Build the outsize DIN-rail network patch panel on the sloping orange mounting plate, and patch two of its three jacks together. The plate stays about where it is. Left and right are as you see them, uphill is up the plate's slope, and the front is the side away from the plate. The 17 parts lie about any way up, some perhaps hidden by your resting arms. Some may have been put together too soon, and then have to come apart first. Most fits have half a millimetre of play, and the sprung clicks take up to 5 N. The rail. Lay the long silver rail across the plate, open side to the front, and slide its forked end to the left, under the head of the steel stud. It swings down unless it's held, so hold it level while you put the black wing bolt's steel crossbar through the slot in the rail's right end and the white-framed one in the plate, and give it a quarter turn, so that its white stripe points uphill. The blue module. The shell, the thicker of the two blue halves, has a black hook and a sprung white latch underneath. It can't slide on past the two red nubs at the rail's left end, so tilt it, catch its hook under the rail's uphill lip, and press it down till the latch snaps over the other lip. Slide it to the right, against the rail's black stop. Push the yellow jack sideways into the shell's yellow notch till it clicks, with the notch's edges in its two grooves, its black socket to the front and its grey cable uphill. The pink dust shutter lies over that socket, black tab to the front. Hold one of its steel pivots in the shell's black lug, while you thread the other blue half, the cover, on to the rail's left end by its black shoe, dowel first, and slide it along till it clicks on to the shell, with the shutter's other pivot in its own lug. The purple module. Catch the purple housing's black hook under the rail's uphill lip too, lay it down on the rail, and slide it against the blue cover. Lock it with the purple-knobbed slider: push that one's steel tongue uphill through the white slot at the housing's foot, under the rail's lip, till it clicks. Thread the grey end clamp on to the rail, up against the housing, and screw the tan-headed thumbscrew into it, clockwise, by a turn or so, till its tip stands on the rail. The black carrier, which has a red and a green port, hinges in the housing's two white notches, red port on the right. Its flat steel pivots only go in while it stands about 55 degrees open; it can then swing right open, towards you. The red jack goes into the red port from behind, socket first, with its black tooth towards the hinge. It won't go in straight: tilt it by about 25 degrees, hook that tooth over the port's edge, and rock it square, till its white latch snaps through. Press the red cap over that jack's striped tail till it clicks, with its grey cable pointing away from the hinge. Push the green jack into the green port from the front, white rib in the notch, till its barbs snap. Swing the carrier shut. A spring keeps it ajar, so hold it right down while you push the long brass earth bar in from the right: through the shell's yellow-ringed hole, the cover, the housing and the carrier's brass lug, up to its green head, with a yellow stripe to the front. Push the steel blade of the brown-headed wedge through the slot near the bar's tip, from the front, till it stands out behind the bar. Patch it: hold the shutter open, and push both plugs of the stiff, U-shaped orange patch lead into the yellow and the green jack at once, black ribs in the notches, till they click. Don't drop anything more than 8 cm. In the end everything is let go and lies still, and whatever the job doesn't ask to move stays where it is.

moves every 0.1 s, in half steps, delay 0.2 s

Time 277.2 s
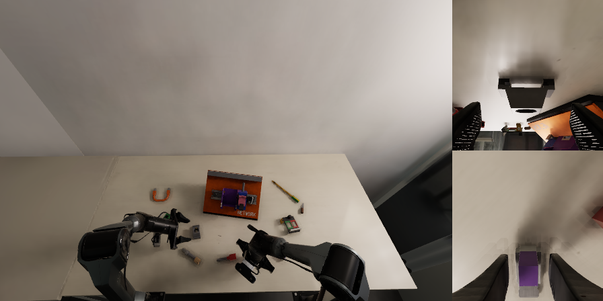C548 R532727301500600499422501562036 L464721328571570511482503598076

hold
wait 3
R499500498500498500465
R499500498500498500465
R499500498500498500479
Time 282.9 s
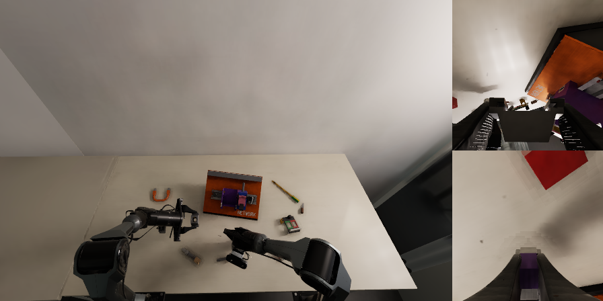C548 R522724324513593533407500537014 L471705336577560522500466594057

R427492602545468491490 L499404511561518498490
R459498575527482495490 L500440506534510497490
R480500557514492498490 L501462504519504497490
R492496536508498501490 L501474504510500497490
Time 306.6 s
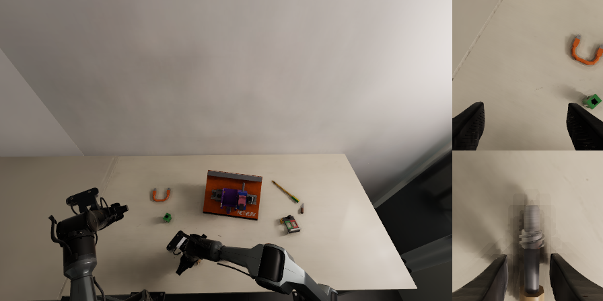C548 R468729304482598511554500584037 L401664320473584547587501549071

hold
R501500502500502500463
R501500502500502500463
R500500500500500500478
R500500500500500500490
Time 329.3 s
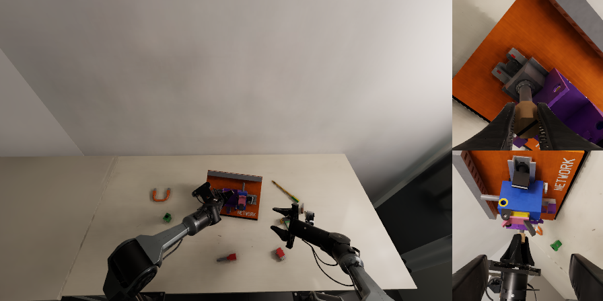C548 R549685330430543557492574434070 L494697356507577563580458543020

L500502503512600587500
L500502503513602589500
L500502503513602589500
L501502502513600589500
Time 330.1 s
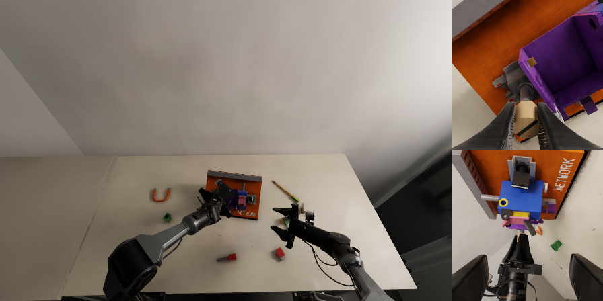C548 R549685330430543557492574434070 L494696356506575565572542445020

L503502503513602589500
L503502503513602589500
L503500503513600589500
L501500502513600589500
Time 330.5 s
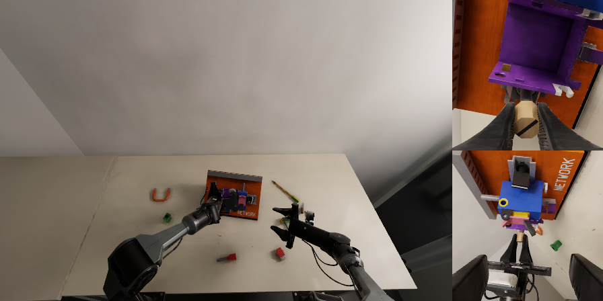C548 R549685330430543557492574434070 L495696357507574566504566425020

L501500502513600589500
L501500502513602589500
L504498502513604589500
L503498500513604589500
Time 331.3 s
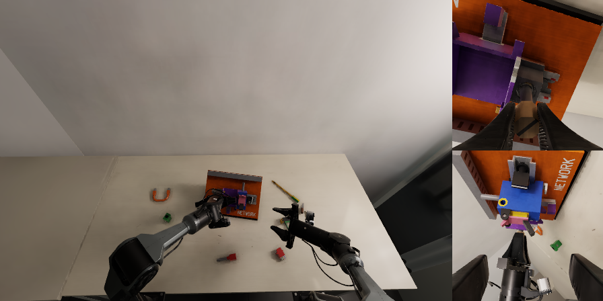C548 R549685330430543557492574434070 L495697356511575565401516499020

L504496502501508507500
L504496502501506504500
L504496502501506504500
L504496502
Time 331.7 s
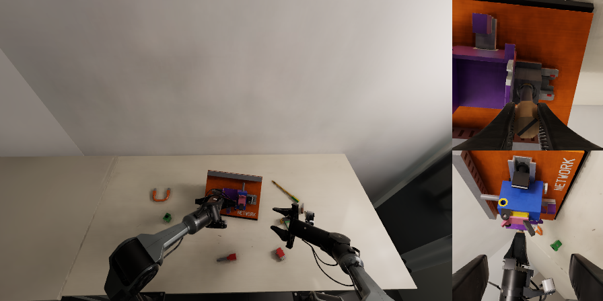C548 R549685330430543557492574434070 L495697356511575565401508507020

L504496502
L503496503
L503496503
L504496502
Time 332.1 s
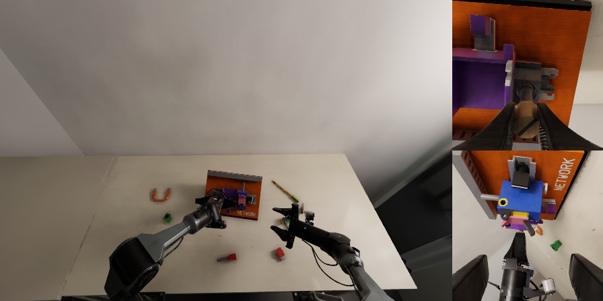C548 R549685330430543557492574434070 L495697356511576564401506509020

L501498502
L501498502502508506500
L501498502505518515500
L500498500503516513500
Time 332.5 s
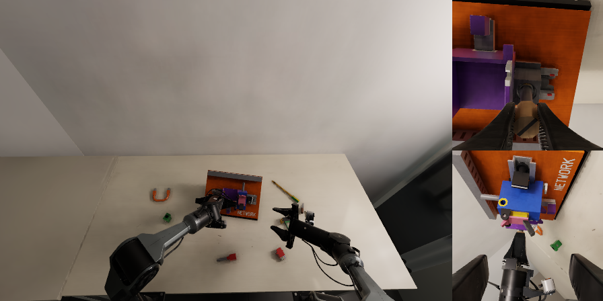C548 R549685330430543557492574434070 L495697356511576564401506510020

L500498500502512509500
L501498502501506504500
hold
hold
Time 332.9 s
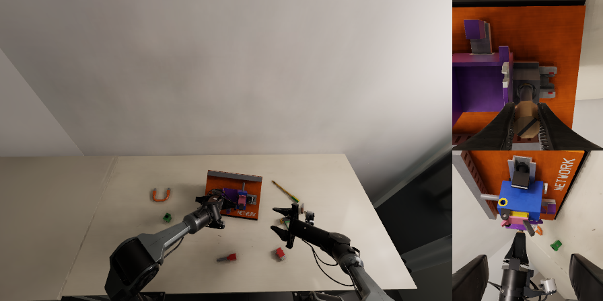C548 R549685330430543557492574434070 L495697356511576564401501515020

L500498500501502502516
L500498500501502502516
L500500500502500499510
L497504497
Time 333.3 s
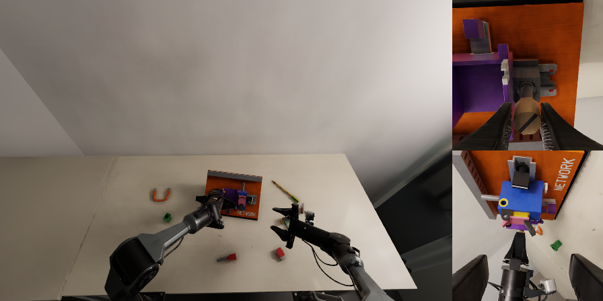C548 R549685330430543557492574434070 L496697356511576564402499518030

L497504497
L497506497
L497506497
L499506498
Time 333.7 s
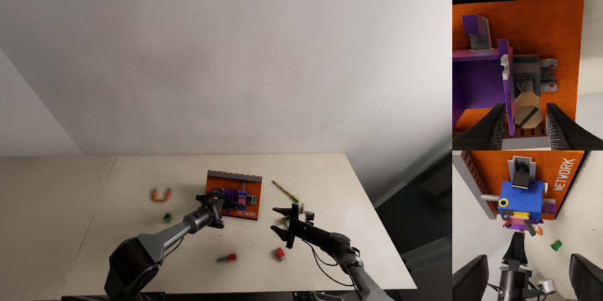C548 R549685330430543557492574434070 L496696357511575565402498519036

L499504498
hold
hold
hold
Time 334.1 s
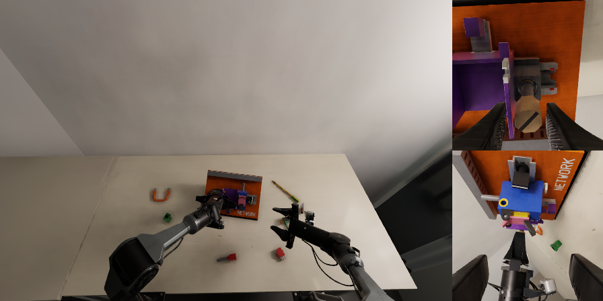C548 R549685330430543557492574434070 L496697356511575565402499518036

hold
R503506503504494489500 L499488490
R505512506507486481500 L500476479499498498500
R517524514517468459489 L493454456495488491505
R527534522526452441489 L482440433491478487505
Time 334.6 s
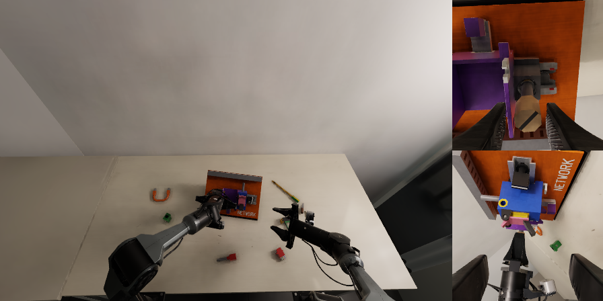C548 R549685330430544556494575434070 L496696356512575565402500518036

R541544526531440431486 L458470433476456476507
R550548528532436427491 L441504443466438466505
R563552527530430427487 L431542454455422457505
R570552527528428428491 L426560460451412455500
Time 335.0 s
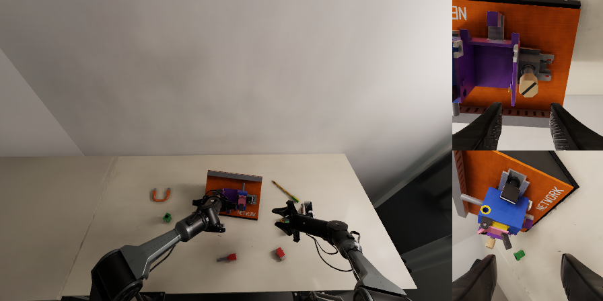C548 R552690333432556547526578443055 L495687349512575565401508510042

R583554529527426430489 L434562459450408454505
R590554528525424431493 L441560456450406454500
R598552532521422432500 L450552454452406454505
R604552532516422433500 L457548450452404454500
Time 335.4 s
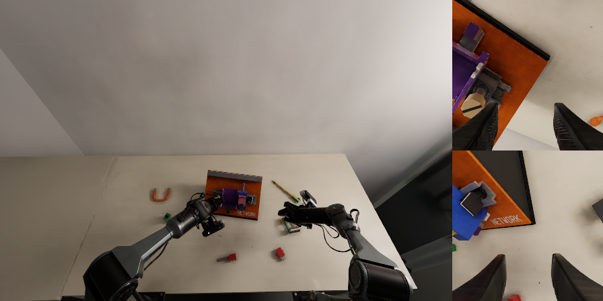C548 R564700339444577532575563479038 L483695342505588548415529457049

R586552529513436447500 L465540451452404457505
R565552523507448459500 L473536450451404455500
R536542517506470476500 L481528450452402457505
R516532515504484486500 L488524452452402457500
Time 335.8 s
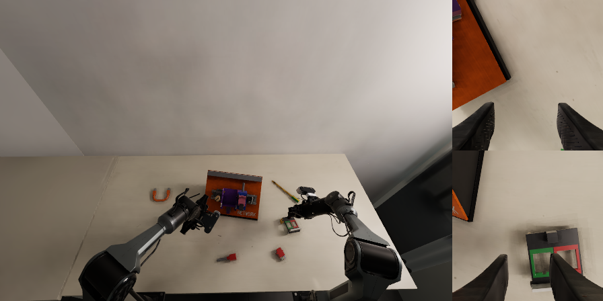C548 R578710344461590519592537517036 L475702336508595530457530415055

R506516513505494493500 L496516456451402458505
R505506509503496495500 L502510459451404458500
R505500506505496496500 L506502464449406456505
R504500505505496496500 L510498468449406456500
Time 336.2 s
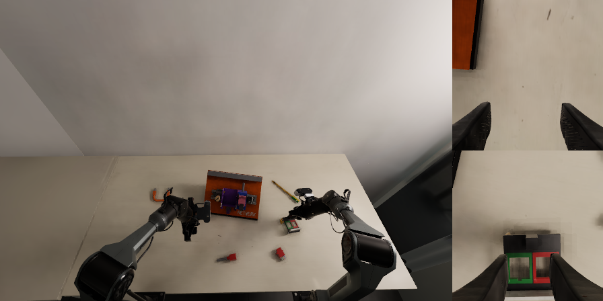C548 R581715345465592516592531525036 L472705331516597516507515401060

R504500505 L513492475447406456505
R504498505 L517486480447406456500
L518478487445408455500
L520474493447408453500
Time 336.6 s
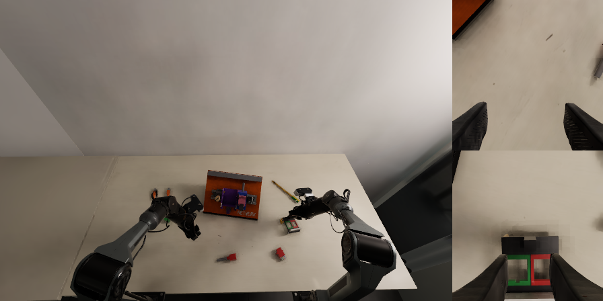C548 R581715345465592517592530526036 L472706327535594504561481423067

L518466503447410451500
L518462508446412449500
L513456518446414446500
L511452525446414446500
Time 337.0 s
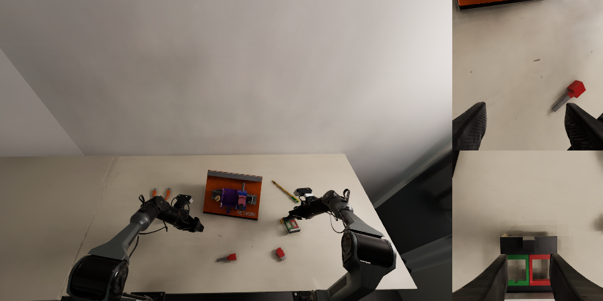C548 R581715345466592517592529527036 L474703326554584503581449471067

L505446533448416442500
L499442538448418439500
L490438543450422435500
L484436548452424435500
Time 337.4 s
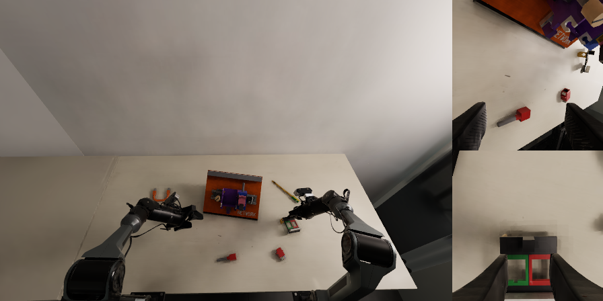C548 R581715345466592517592529527036 L474697330569572511569430520067

L484444543462440443500
L486452533471454454500
L494468518485476471500
L501478507493488482500
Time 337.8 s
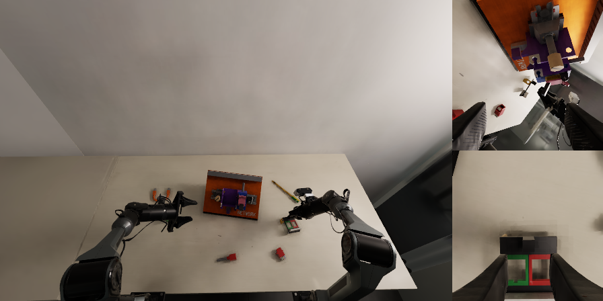C548 R581715345466592517592529527036 L471689338580552530524427564067

L504486502498498489500
L504488499501500492500
L504488499499500493500
L506488500499500493500
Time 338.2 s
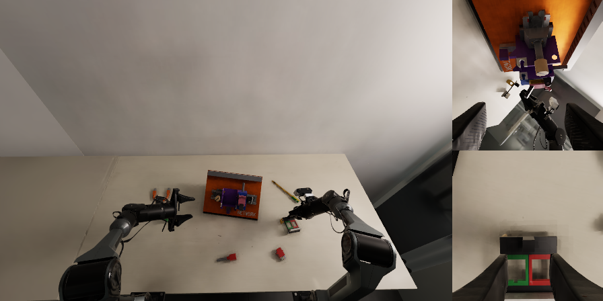C548 R581715345466592517592529527036 L470687340581548534514429569067

L503490500500500494500
L503492500
L501496502
hold
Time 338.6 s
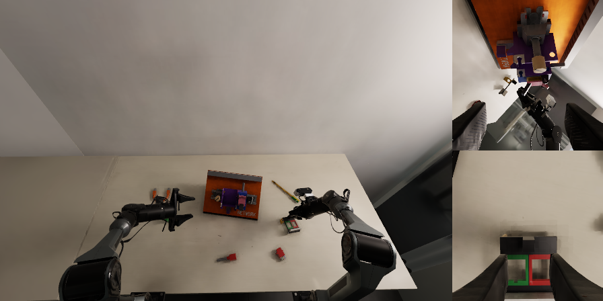C548 R581715345466592517592529527036 L470686339582546534511429569067

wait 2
R497510503
R494518505
R491526505
R490534503
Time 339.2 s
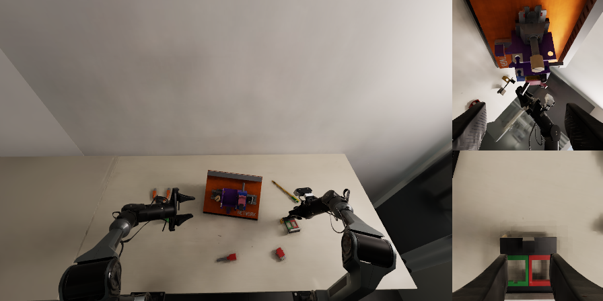C548 R581715346466592518592528527036 L470686340582546534511428569067

R487538500
R489532496495502504500
R488528495495502504500
R489528494495502504500
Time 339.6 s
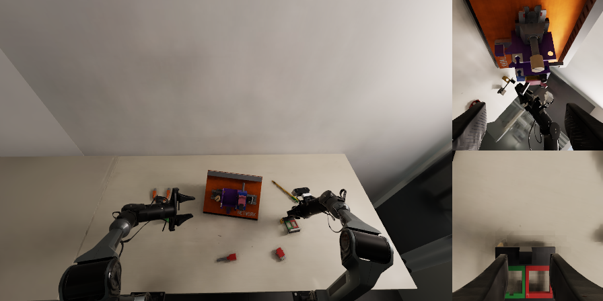C548 R581717348467593519592526529036 L470686340582546534511428569067

R488530495495502504500
R489532496495504504500
R489530496495504504500
R492526494495504504500
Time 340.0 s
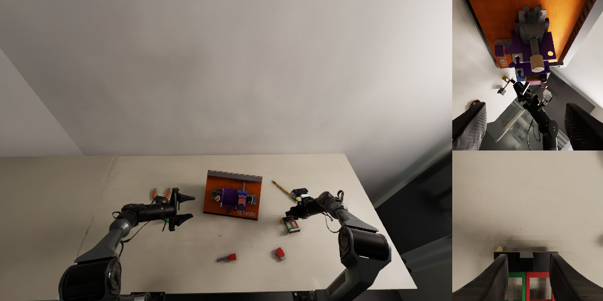C548 R580720348467592520592526529036 L470686340582546534511428569067

R493520492495502504500
R495516491495502504500
R495514491494502502500
R495514491493502504500
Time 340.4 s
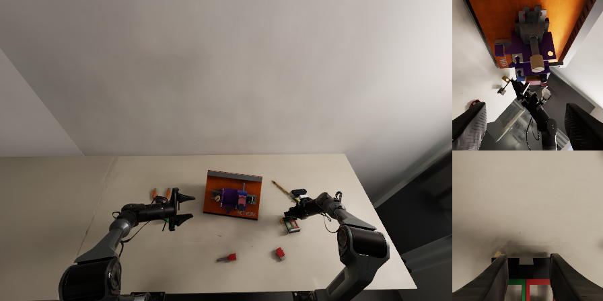C548 R579722349467592520592527529036 L470686340582546534511428569068

R495516491493504504500
R495512491494504502500
R498506494
R497502497
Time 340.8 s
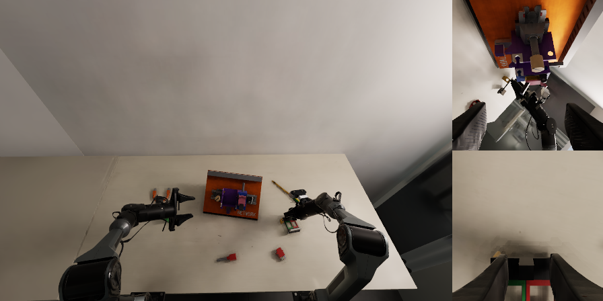C548 R579723348467592519592527529036 L470686340582546534511428569067

hold
hold
R500500500500500500464
R500500500500498500464
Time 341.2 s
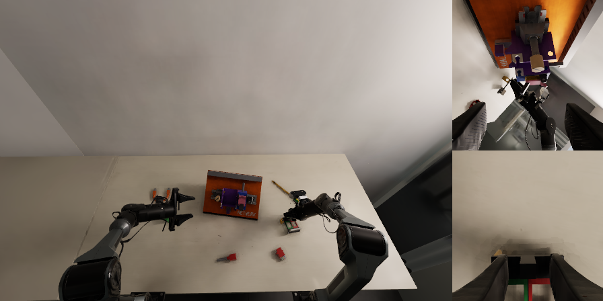C548 R578723347466592518592528527036 L470686340582546534511428569067

R500500500500498500479
R500500500500500500490
R500500500501500502490
R500500500501500502490
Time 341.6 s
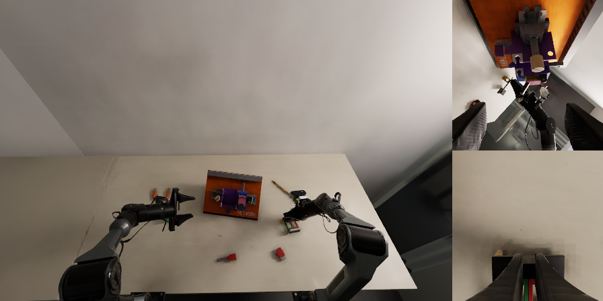C548 R578724347466592518592528527012 L470686340582546534511428569067

hold
hold
hold
hold
R502492499 L516494497493504501505
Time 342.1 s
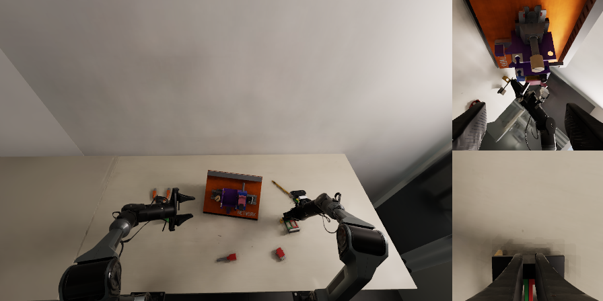C548 R578723348466592518592529527012 L470686340582546534511428569068

R500482500 L533488495484506503505
R490460503506492498490 L563474488470508508508
R481438508510488497490 L587464481459506514506
R442410518526466493490 L600450478457500518508
R404394527540446492490 L602440478459492520506
